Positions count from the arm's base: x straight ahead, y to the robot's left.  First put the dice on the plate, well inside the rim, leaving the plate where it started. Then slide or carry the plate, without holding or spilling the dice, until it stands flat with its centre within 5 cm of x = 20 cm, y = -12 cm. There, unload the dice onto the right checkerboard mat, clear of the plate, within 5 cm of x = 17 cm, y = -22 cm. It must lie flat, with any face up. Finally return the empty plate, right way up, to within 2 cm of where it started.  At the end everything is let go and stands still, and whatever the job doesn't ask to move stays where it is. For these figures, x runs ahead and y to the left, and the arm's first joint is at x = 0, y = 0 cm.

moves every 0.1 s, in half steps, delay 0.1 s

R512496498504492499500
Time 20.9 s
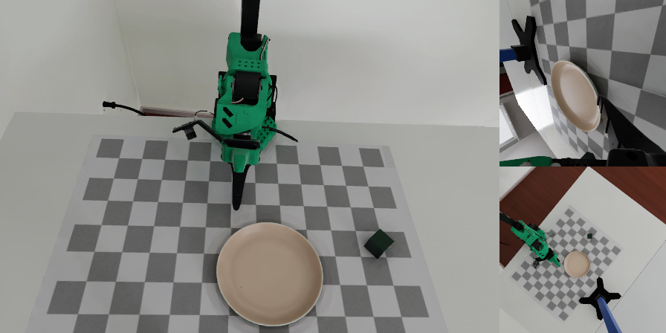C552 R499608311496572430504570572115

R524496496506484501500
R536494495512476500489
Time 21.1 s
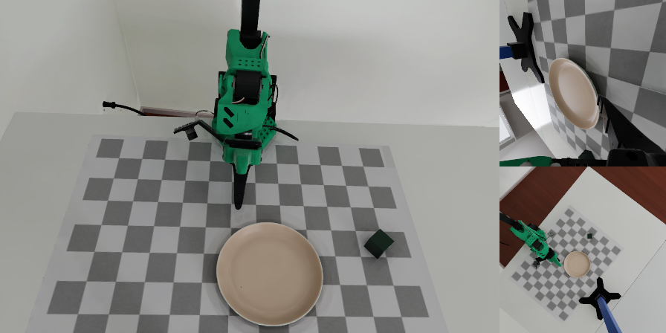C552 R500608311499574432501568574115

R544494496518474499489
R550494495518472499484
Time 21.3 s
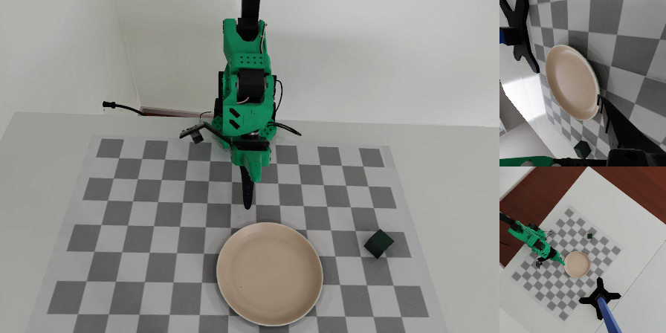C552 R504607311505577437494563577110

R552494494518470501490
R554496496521470503486
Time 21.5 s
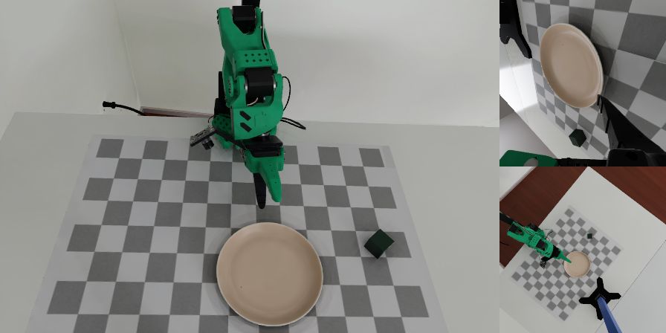C552 R510607310511582444486558581101

R554498496523470505490
R556498496523470507485
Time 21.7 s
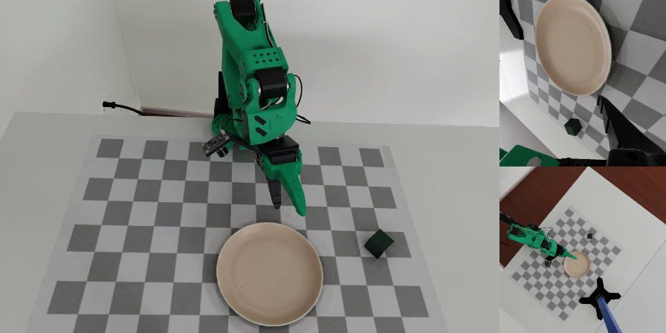C552 R515606310516586451477551583093

R558498495522472509489
R562498495522472509483
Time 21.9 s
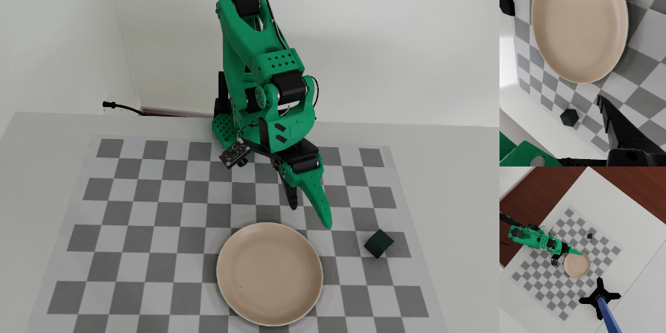C552 R521605309519590460467544583084

R564500495522474511488
R568500494522476513482
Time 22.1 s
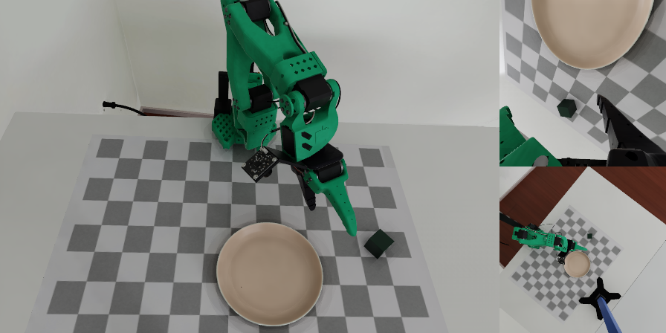C552 R528605309518594470457535583074

R566502494522478515487
R542502496511486508492
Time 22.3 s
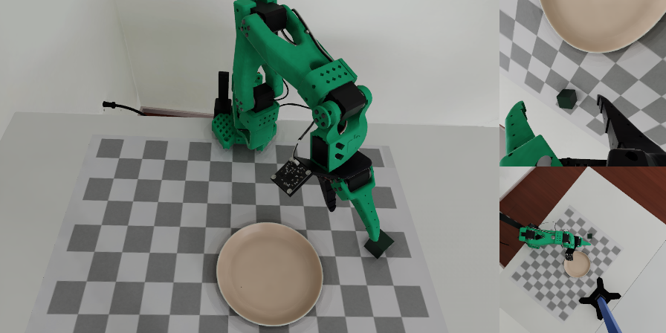C552 R533605308516596478450528582067

R536504497509490507487
R538508498514490512488
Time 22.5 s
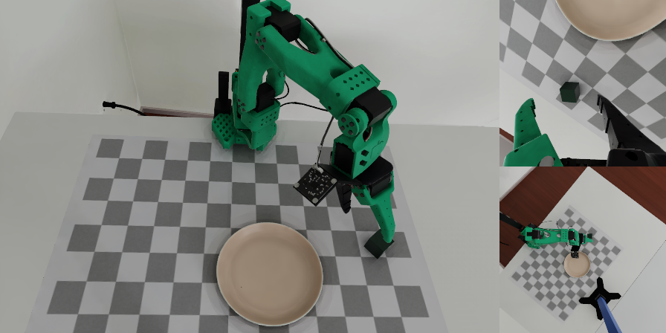C552 R538604308514598483445522581060

R538508496512490510492
R530504496507492507500
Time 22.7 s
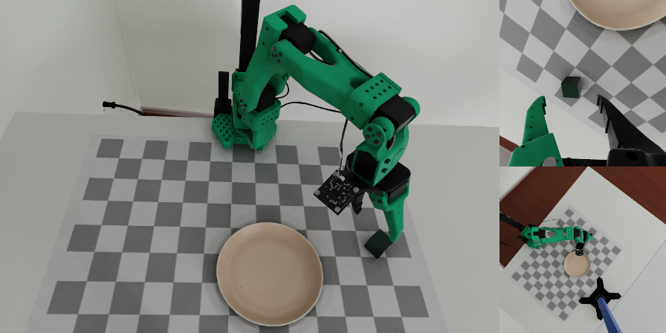C552 R542605308510599490441514579049

R520504499505494505500
R514510498505496503495
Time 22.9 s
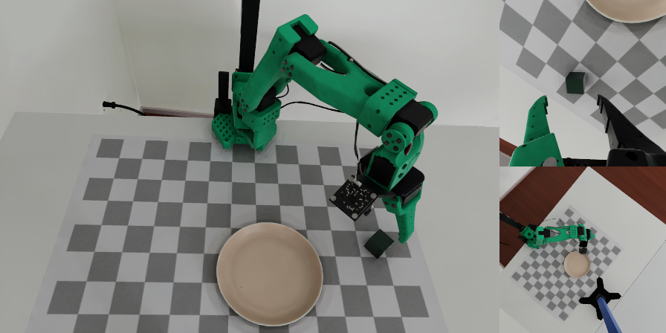C552 R545605307508599492439511578049

R512516498505496503495
R512518500505496505500
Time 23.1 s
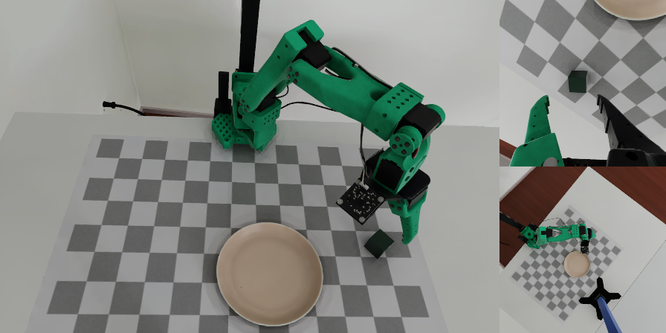C552 R546605307507600493438510578047

R512516500505498505500
R510516499505498505500
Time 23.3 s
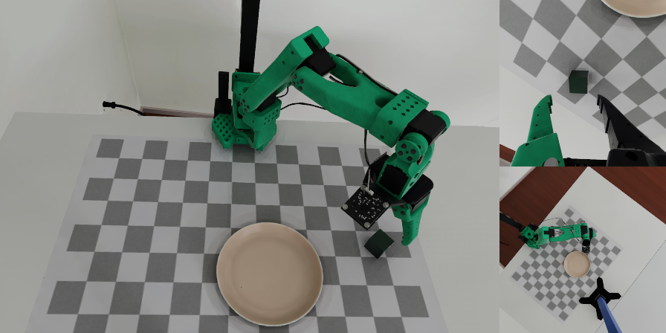C552 R547607307505600495437507578044

R510516499505496503500
R508512501
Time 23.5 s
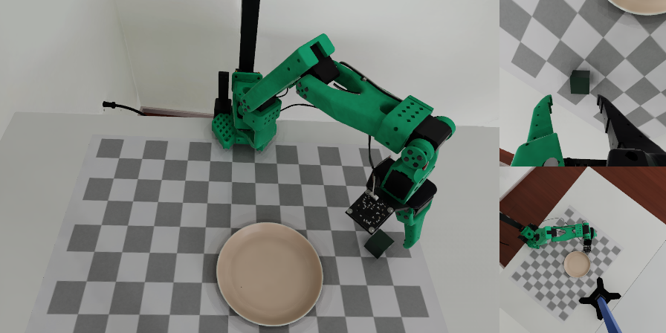C552 R548608306504600497437505578044

R504508501
R502508502
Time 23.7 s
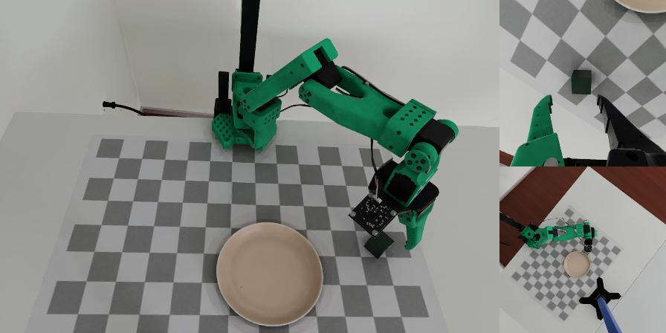C552 R548608306503600497437504577044

R502508502
R500508502
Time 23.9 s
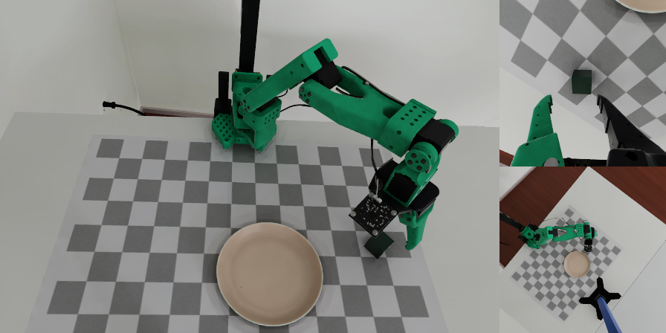C552 R548608306503600497437504577044

R502506502
R502506502
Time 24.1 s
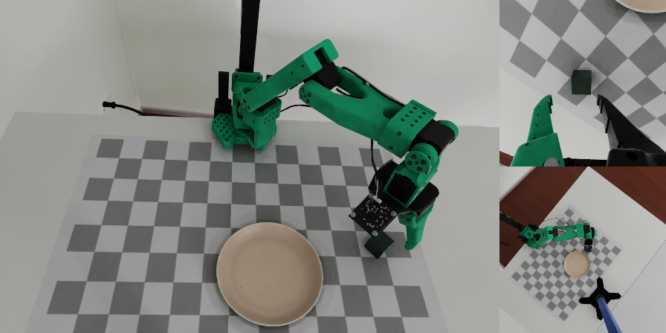C552 R548608306503600498437504577044

R500504502
hold
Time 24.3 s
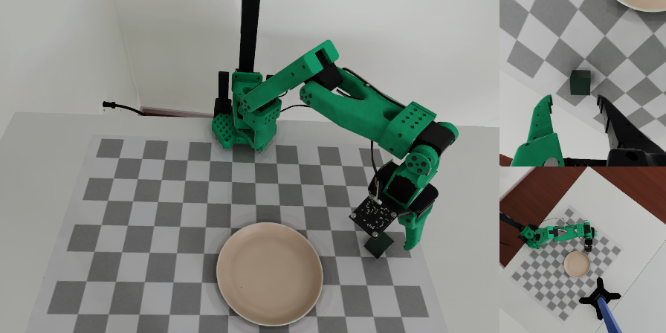C552 R548609307502600498436503577044

hold
R502516500
R502528500
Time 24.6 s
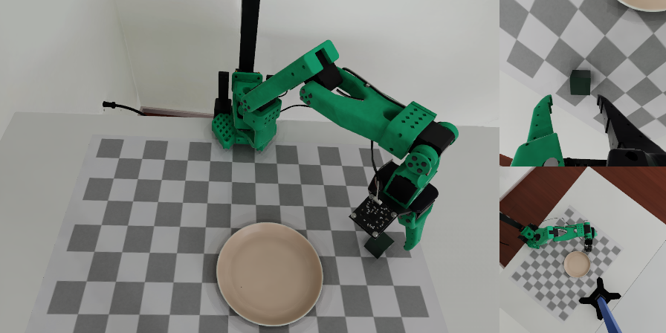C552 R549609306503600498436503577044

R498522500
R498520500
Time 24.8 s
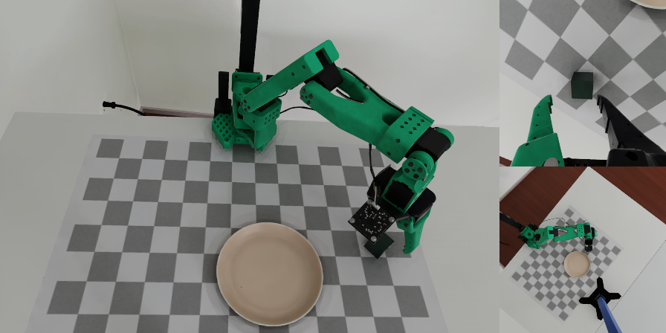C552 R549611306503600497436504577044

R498524500
R496524503
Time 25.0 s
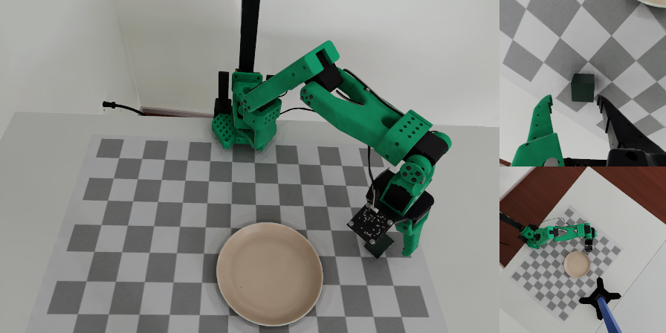C552 R549613306504600497436505577044

R496514503
R498512500
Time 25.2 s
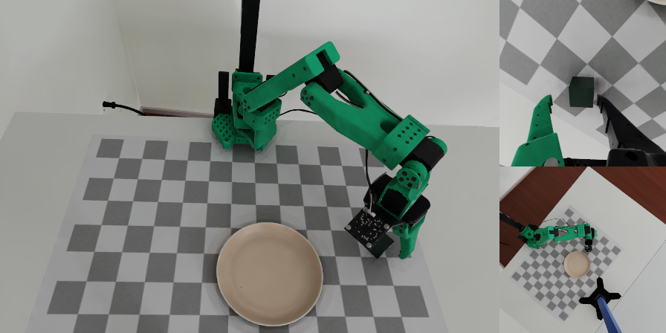C552 R549615306503600497436504577044

R498516500
R498518500
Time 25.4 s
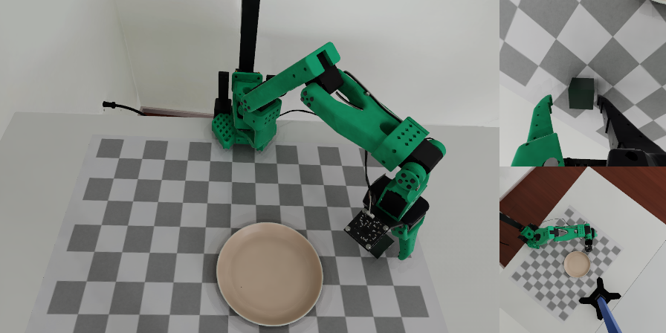C552 R549616306503600497436504577044

R498518500
R498512500
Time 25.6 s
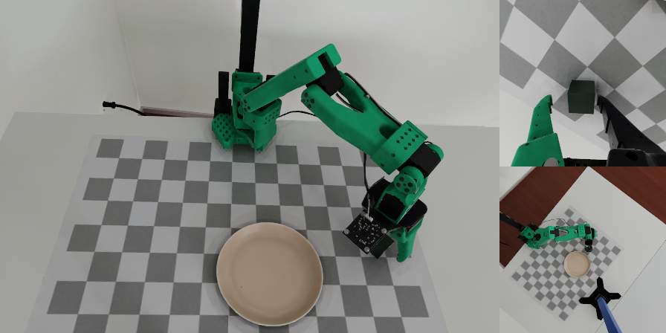C552 R549617306503600497436504577044

R498506502502502502460
R498504500502502502460
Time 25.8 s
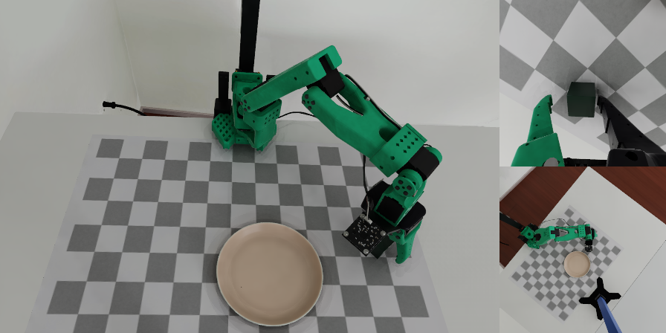C552 R549618306503600497436504577044

R498504500500500502468
R496504503500500502477
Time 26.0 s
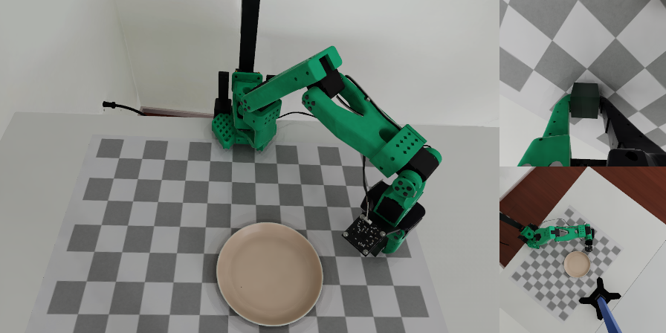C552 R549619306503600498436504577024

R496504503502500502477
R498502500500500500477
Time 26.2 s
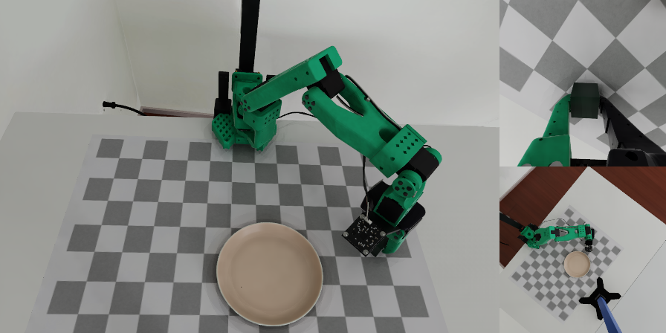C552 R549619306503600498436504577024

hold
hold
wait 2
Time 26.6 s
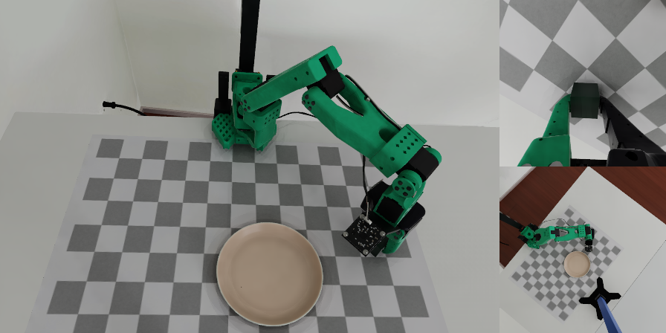C552 R549619306503600497436504577024

R495474497500504500490
R491448491500506498490
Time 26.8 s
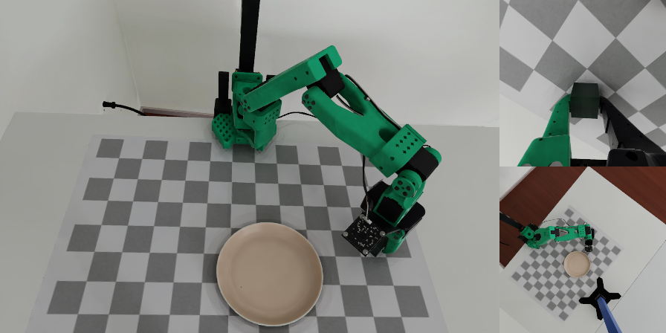C552 R549619306503600497436504577024

R470446486498514498490
R450452479495522497490
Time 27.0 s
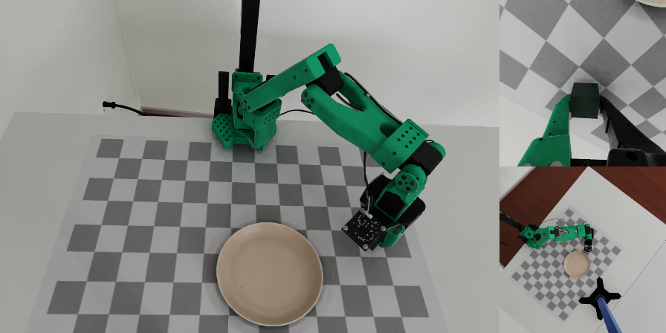C552 R547614306501600499437501578024

R452470487500520500490
R451484485500522498490
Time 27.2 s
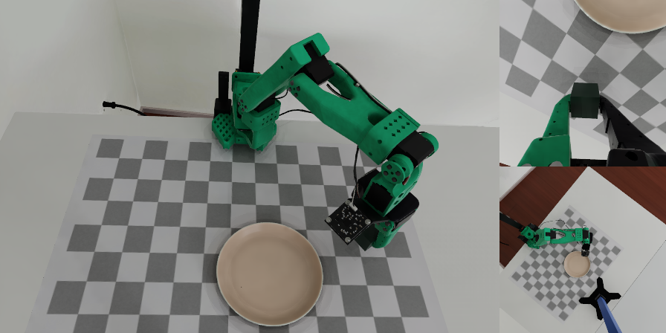C552 R542610304502600498444502583024

R438490479498530498490
R453492483496524499490
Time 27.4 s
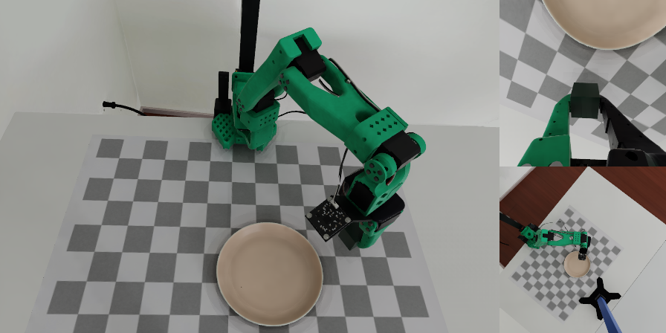C552 R536610303500600500451500587024

R455494484495522497490
R441494480496530499490
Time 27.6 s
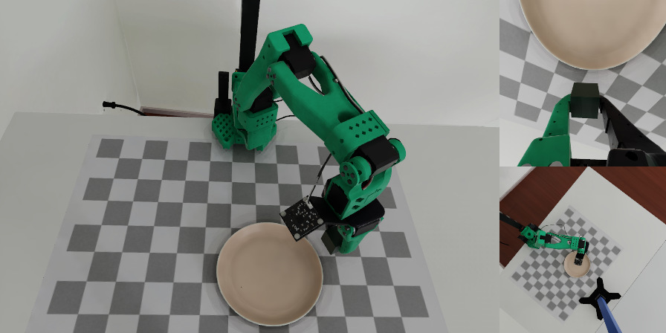C552 R531610302501600500459500591024

R453494483498524498490
R457492484498522498490
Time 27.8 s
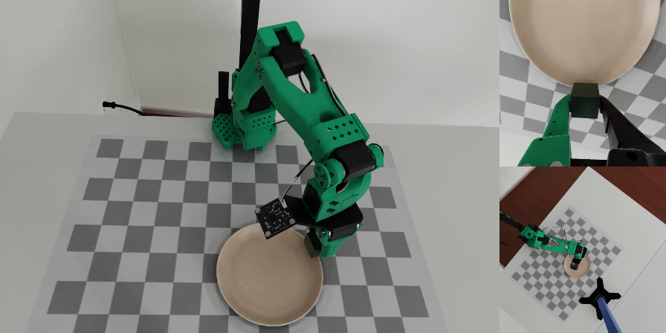C552 R525610300500600500469500595024

R445492482496530499490
R457492484496524499490
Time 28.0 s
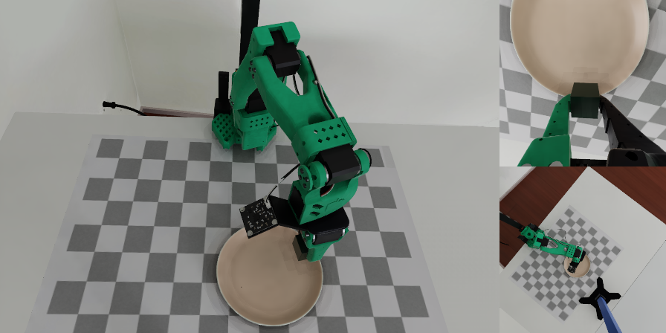C552 R520610299500600500477500597024

R472506488498514498490
R470514488498516500490
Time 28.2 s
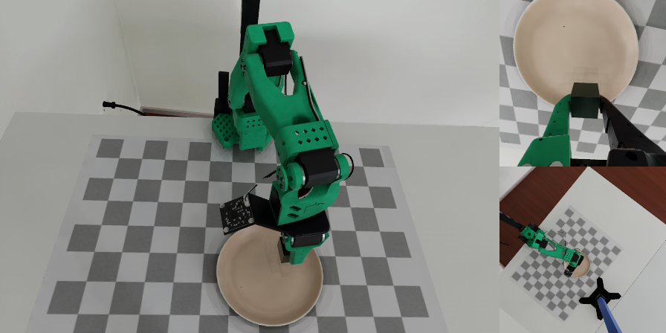C552 R516610298501600500484500599024

R471516492500516500490
R477516495500512500490
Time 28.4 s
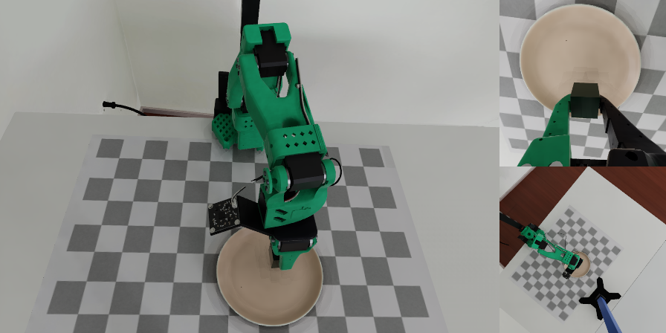C552 R513611296501600499490502599024

R485510496500506500490
R493510497
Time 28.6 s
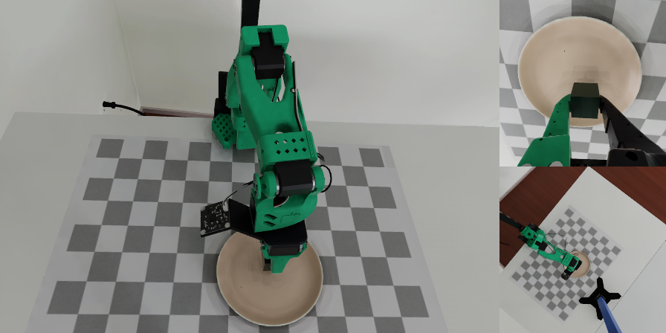C552 R511612296501600499493501600024

R497512496
R496514499
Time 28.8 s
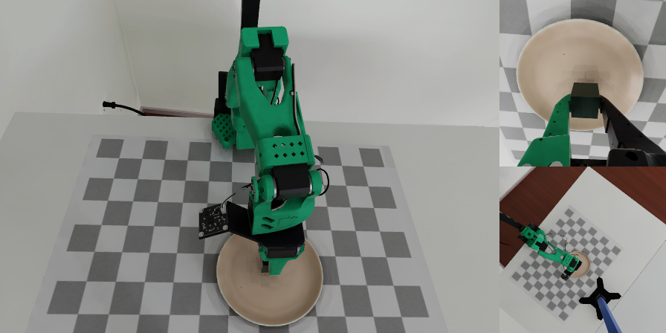C552 R511614296501600499494501600024

R496514499
R496514499500504500490
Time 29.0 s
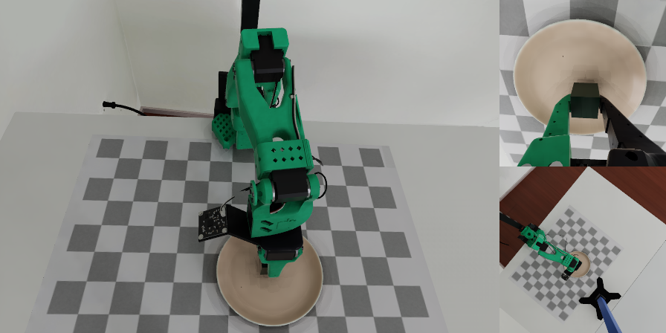C552 R511615296501600499494501600024

R495512497
R497508496
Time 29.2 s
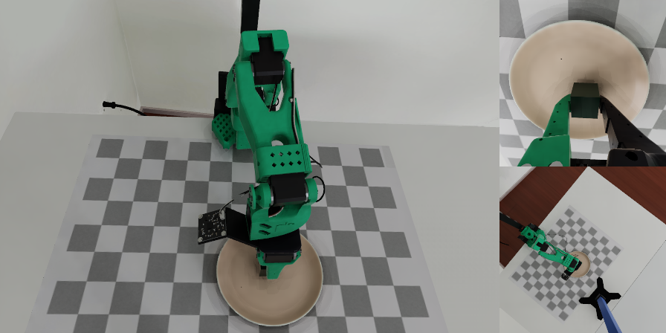C552 R511617296501600499494501600024

R498504498
hold
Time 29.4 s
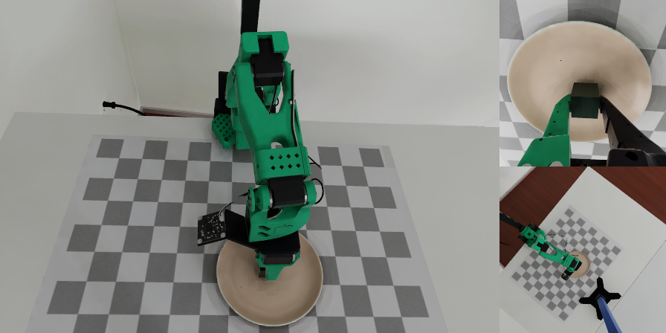C552 R510617296501600499495501600024

hold
hold
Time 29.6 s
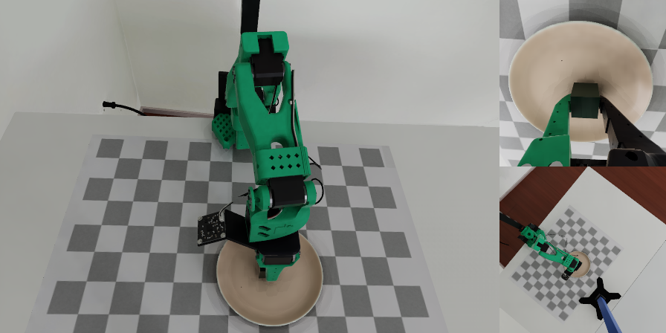C552 R510617296501600499495501600024

hold
R498500500500500500517
R498500500500500500517
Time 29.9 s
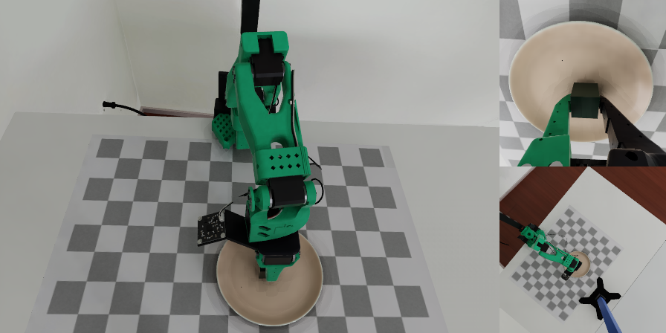C552 R510618296501600499495501600024

R498500500500502500515
R502498498498500500505
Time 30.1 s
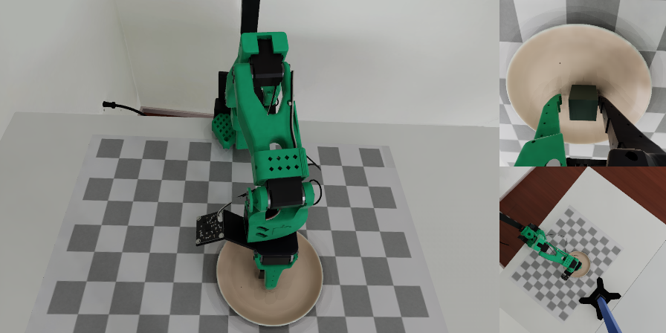C552 R510618296501600500495501600035

hold
hold
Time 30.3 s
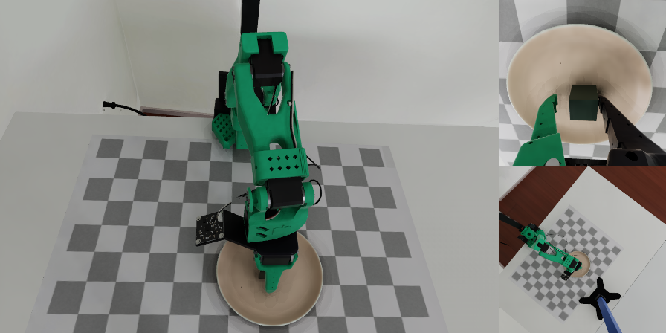C552 R510618296501600499495501600040

hold
R500476498
R500454500496500499500
R499442508484496498500
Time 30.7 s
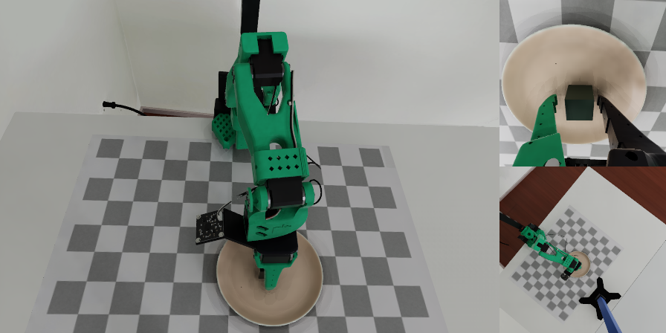C552 R510618297500600502495498600040

R499442518475494498500
R496468531473492498494
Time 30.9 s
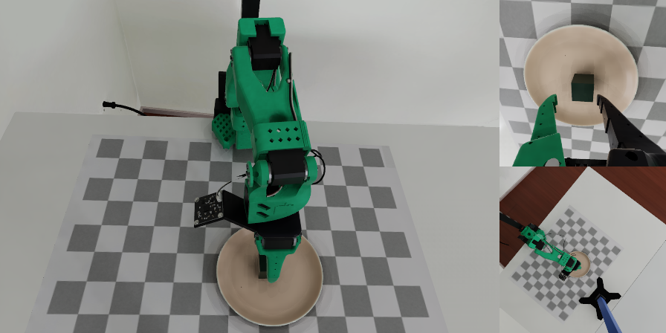C552 R510610297502600493495507600040

R495488533469492496494
R495500537469492496491
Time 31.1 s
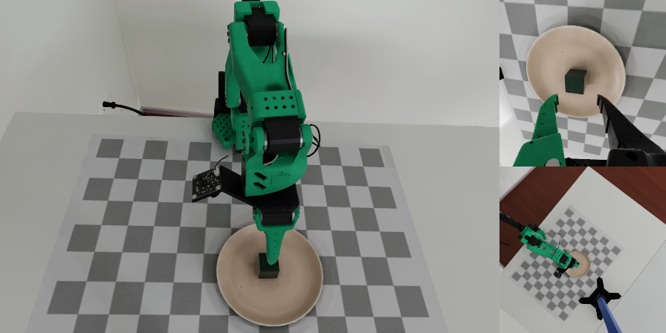C552 R509607301503598483493517598037

R495502535469494496494
R497502523482496499500
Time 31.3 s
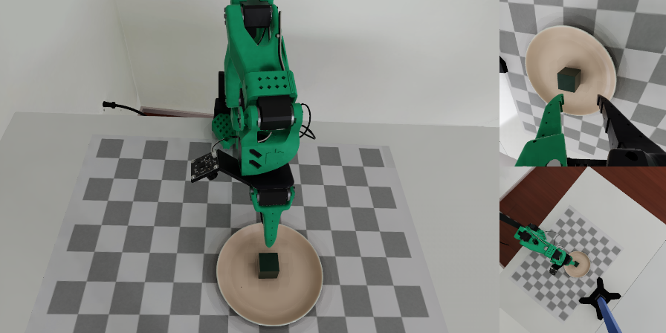C552 R509607304505596474491526596033

R498504516486496500494
R498502516480494499495
